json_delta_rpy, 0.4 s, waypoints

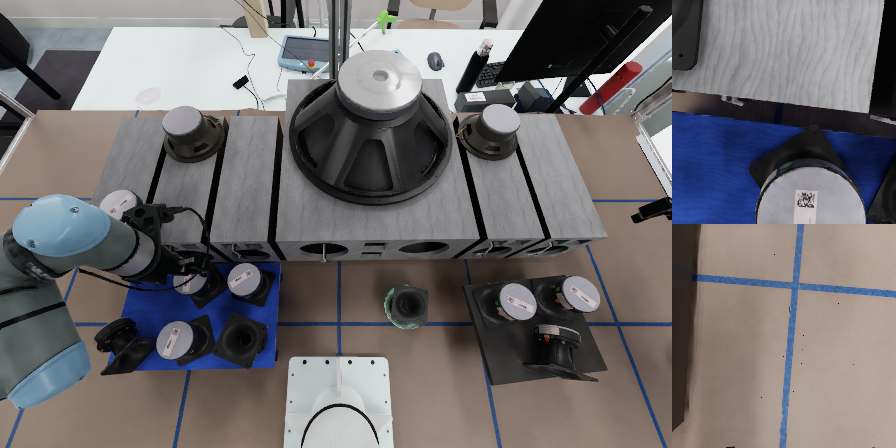R 443 -808 186, 0 -3 -100, 7 -100 3, 88. L 298 352 194, 0 0 -100, 18 -98 0, 87. Camera 165 11 811, 39 -1 -92, -1 -100 1

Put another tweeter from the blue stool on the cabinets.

{"left": {"position": {"x": 0.6, "y": -1.0, "z": -33.7}, "rotation": {"roll": 0.0, "pitch": 0.0, "yaw": -0.1}}}
